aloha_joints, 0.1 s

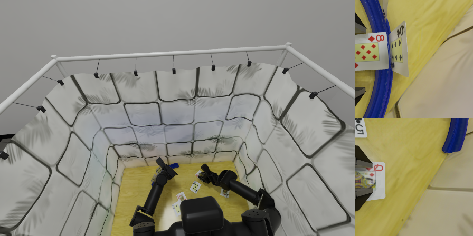R joints -32 -45 59 -96 -52 34 -6, 476 -135 20, 52 42 -74, 64 -77 2, 30. L joints -24 16 -28 -88 90 27 87, 500 171 63, 33 24 -91, 62 -79 2, 76. Camera -64 75 1297, 70 -4 -72, -9 -100 -3
[-0.427, 0.277, -0.490, -1.537, 1.562, 0.464, 1.519, 0.71, -0.561, -0.790, 1.025, -1.678, -0.904, 0.601, -0.099, 0.28]

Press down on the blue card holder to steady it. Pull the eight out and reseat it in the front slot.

[-0.476, 0.305, -0.503, -1.475, 1.702, 0.442, 1.546, 0.72, -0.543, -0.791, 1.034, -1.702, -0.913, 0.622, -0.120, 0.28]
